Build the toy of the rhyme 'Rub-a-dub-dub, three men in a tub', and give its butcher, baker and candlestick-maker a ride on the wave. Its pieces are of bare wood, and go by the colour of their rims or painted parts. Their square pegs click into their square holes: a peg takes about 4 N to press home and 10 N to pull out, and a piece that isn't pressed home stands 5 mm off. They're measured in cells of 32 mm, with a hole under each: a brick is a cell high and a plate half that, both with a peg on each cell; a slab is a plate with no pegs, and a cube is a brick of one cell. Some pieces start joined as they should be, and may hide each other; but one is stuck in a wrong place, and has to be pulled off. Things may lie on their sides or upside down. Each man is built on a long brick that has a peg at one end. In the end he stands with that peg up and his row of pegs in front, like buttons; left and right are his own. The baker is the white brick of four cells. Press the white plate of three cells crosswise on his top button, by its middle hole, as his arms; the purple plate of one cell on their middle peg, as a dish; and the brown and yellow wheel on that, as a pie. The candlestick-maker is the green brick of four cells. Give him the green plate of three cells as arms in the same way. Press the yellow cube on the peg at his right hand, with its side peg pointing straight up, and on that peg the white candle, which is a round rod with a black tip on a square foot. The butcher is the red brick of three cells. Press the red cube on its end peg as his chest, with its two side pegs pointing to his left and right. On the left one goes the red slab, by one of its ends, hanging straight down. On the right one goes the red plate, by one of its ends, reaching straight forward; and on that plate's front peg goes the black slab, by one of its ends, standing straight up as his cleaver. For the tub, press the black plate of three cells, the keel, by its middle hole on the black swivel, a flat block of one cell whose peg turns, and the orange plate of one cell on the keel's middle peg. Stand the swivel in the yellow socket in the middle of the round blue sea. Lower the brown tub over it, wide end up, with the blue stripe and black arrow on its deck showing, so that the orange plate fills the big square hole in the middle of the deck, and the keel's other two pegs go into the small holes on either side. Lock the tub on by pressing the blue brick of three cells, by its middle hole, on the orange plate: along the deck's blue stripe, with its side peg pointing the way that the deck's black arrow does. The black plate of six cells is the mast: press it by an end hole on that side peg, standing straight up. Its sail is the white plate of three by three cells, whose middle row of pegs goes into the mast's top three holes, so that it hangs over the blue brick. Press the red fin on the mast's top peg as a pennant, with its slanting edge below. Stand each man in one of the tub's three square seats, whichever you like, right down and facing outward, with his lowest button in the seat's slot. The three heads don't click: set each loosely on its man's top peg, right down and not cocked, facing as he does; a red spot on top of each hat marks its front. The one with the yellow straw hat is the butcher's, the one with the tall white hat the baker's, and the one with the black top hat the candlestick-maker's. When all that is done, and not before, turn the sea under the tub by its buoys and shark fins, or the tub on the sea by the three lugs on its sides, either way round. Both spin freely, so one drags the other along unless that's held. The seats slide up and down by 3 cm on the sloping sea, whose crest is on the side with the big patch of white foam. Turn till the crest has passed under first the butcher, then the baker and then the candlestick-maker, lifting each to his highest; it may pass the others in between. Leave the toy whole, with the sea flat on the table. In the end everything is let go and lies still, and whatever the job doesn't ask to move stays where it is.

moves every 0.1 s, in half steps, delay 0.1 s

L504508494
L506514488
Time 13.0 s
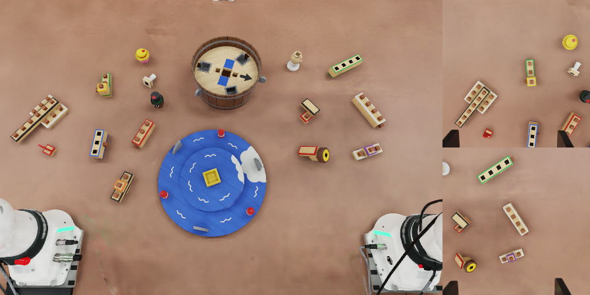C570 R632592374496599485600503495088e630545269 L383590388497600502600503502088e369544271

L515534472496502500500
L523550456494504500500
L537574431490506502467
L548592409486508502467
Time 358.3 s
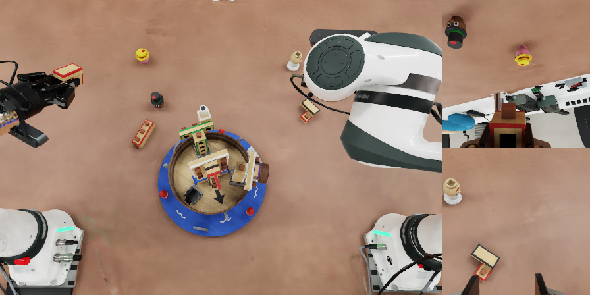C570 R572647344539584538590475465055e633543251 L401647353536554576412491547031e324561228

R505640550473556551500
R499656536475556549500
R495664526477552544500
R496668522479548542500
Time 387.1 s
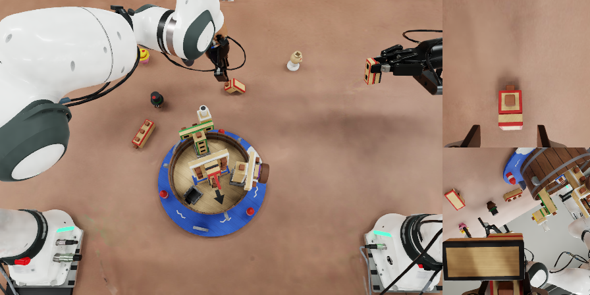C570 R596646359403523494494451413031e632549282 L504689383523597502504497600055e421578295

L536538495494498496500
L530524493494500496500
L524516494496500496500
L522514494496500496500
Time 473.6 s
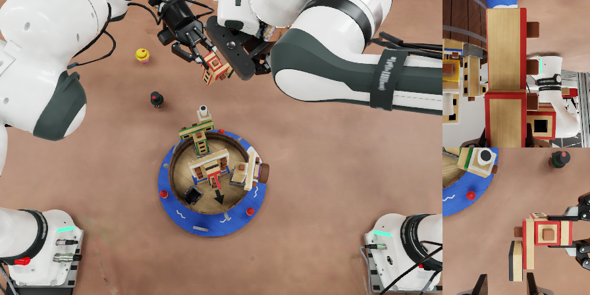C570 R510632353484596525440471574040e613546263 L493646361559531425579497561031e416588310

R490502508 L502496498
R498502506 L502496498
L502496498
R504498498 L502496498
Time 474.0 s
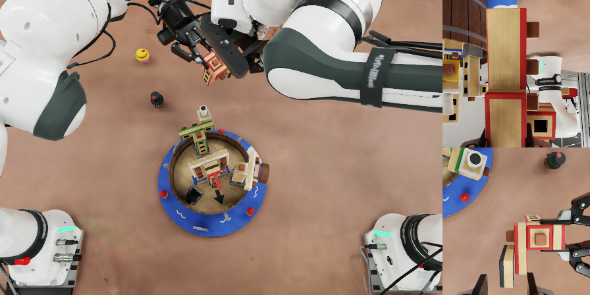C570 R508633354484595525440470574040e612546265 L493646361559531425579497561031e416588310

R504498496 L502496498
R504498496 L502496498
R504498496 L502496498
R504498496 L502496498
R504498496 L500496498
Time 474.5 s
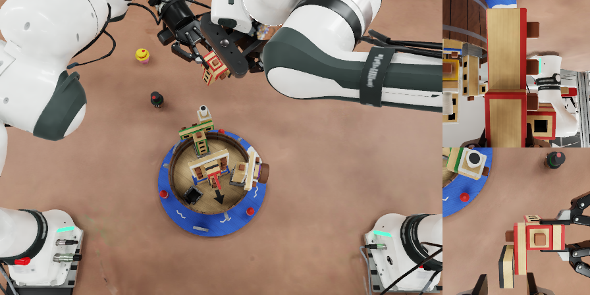C570 R508633355484595525440470574040e611546265 L494646361559530425579497561031e416588310

R504498496 L500496498
R504498496 L502498498
R504498496
R504498498
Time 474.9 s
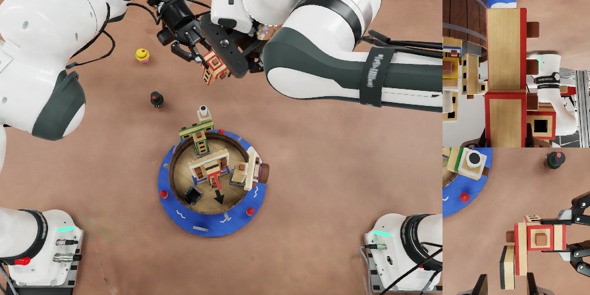C570 R508633355484595525440470574040e612546265 L493645361560530426579497562031e416587309

R504498498
R504498498
R504500498
R504502496
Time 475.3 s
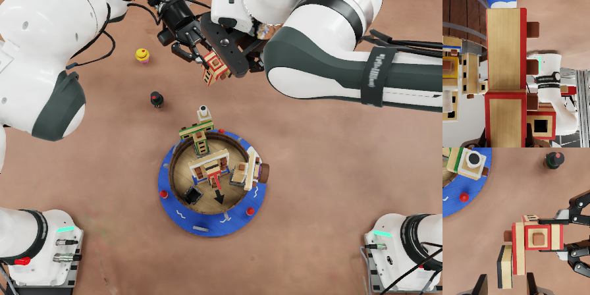C570 R508632355484595525440470574040e612546265 L494645361560530425579497562031e416587309

R504502496
R504502498
hold
hold
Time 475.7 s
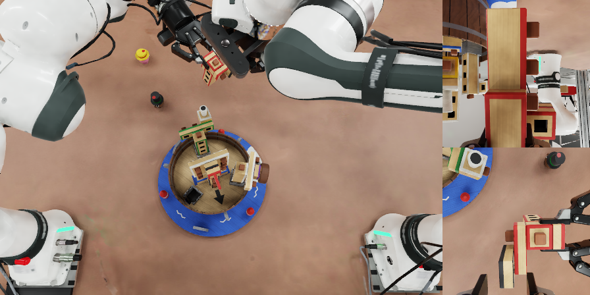C570 R508633354484595525440470574040e612546265 L494645361560530425579497562031e416587309

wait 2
R504492498
R506484496
R518486506498506502500
R532492515498512500500
R555518535494526502525
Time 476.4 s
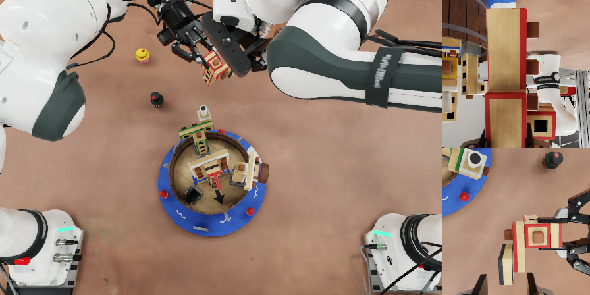C570 R509631355484595526441469574040e613546264 L494645361560530426578497562031e416587309

R569540551490540502525
R583560566488556504525 L502492496502504500490
R588574578486568506512 L504486490504506502490
R580578582486576506500 L510464476512516504490
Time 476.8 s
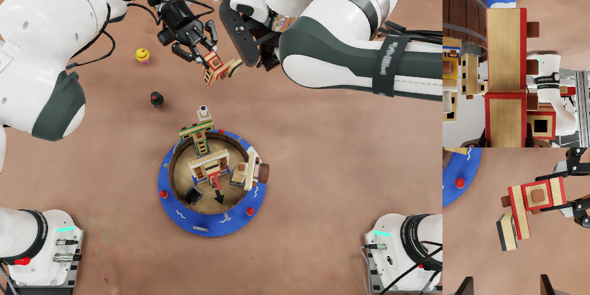C570 R520635361488596525457472586065e614546265 L494645361560530426578497562031e416587309

R570582587486580508500 L515446460520524508490
R562582587486582508500 L517422438532540511490
R556582587486582508500 L514406420542554517490
R552578587486584508500 L506396402550564517490
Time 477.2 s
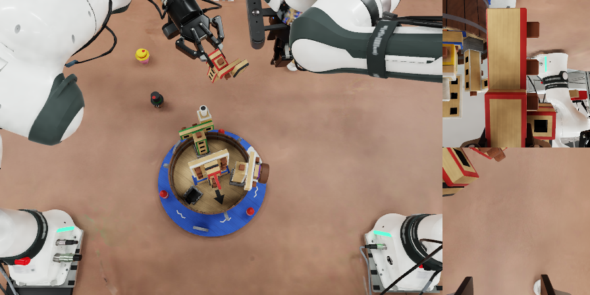C570 R534646371495597522496478597066e613547270 L498638356552537423584493554031e417584306

R548574587486584508500 L498398394556570515490
R546572589486584508500 L480416382558572511490
R546574587484584510500 L467432375558572509490
R546576585482584510500 L451450367556572503490
